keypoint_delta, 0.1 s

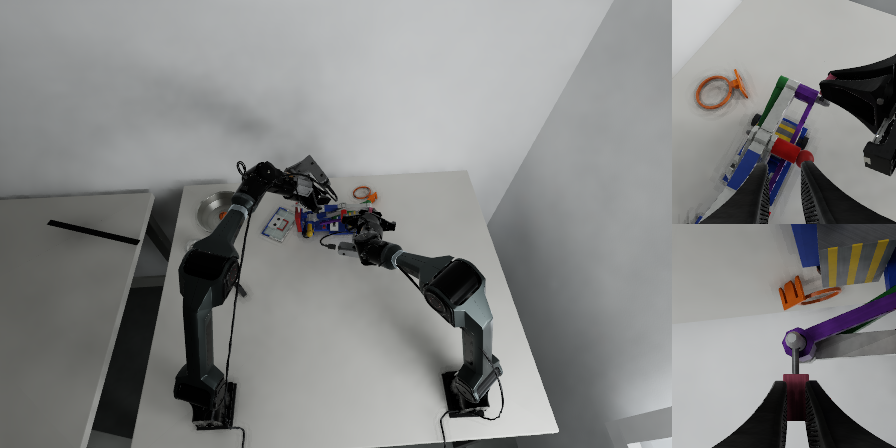R 95 891 655, 14 50 85, -98 -3 18, 13. L -40 826 656, 66 68 31, 49 -8 -87, 21. Camera 1029, 0 82 57, 100 1 0

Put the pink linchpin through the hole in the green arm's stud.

R500506501486500502512501497 L500500500502500496498501503
